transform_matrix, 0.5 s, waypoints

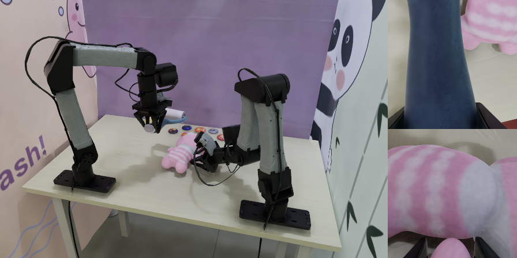R 206 -21 34, 22 89 -40, 96 -13 25, 34. L 163 123 165, -1 -5 -100, -22 -97 5, 44. Camera -698 -236 666, 85 21 -48, 24 -97 1
right matrix: -0.167 0.961 0.222 0.206 0.442 -0.129 0.888 -0.021 0.881 0.246 -0.403 0.034; gripper: 0.034
left matrix: 0.974 -0.225 -0.006 0.163 -0.225 -0.973 -0.054 0.123 0.006 0.054 -0.999 0.165; gripper: 0.044

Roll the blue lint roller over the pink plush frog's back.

right matrix: 0.005 0.965 0.262 0.200 0.436 -0.238 0.868 -0.030 0.900 0.110 -0.422 0.032; gripper: 0.035
left matrix: 0.986 -0.151 -0.076 0.165 -0.153 -0.988 -0.012 0.199 -0.073 0.023 -0.997 0.160; gripper: 0.037
